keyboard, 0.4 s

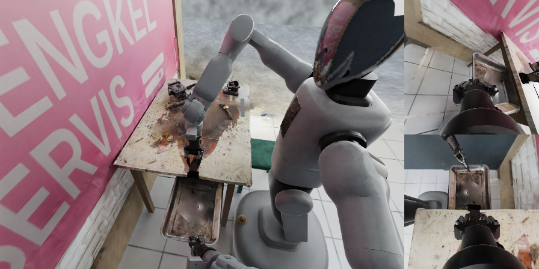R -39 751 560, -3 97 -22, -99 0 16, 40. L -51 871 274, -41 72 56, 12 -57 81, 12. Camera 803, 0 69 72, 100 0 0

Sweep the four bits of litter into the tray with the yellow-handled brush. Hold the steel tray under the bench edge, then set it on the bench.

R> a1 r11 s1 x40 L> x12
